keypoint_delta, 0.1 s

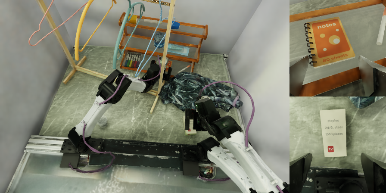R 264 745 296, -1 84 55, 100 1 1, 85. L 139 802 700, 52 18 83, 85 -3 -52, 87. Camera 841, 1 85 52, 100 -1 0

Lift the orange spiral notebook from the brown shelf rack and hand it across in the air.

R500500500496500500505500500 L509503506494507508490503501
